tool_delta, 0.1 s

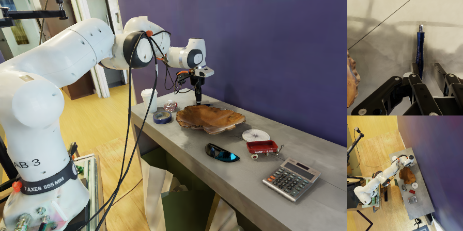R 94 486 1075, 0 100 0, 3 0 100, 28. Camera 501, -4 45 89, 100 9 0

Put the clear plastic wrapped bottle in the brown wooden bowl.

R503498468501500500502
